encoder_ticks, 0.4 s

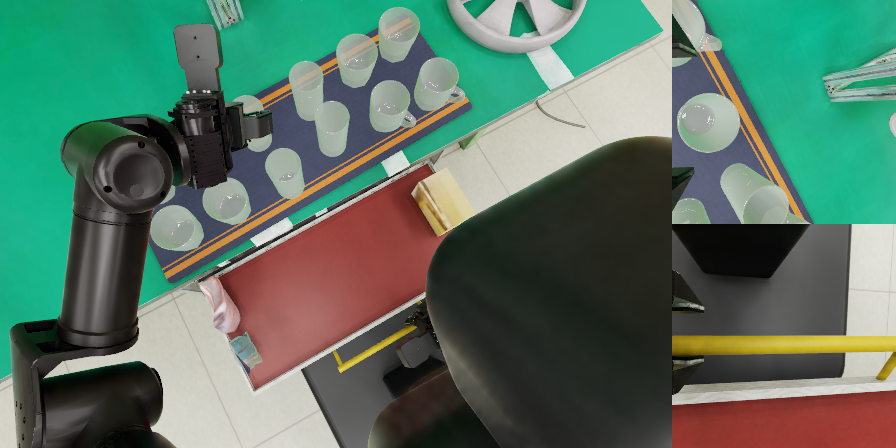R joints 10 -23 72 -77 23 31 11, 29 -43 -236, 5 32 -95, 100 3 7, 31. L joints -37 34 -37 -103 91 69 50, 506 108 166, 53 -24 -81, -41 -91 0, 86. Camera 156 105 828, 17 -9 -98, -47 -89 0
2166,1782,2868,1173,2310,2404,2174,31,1624,2431,1625,876,3086,2837,2614,86

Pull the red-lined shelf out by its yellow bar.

2183,1779,2872,1171,2309,2409,2168,30,1615,2418,1618,888,3084,2839,2617,85
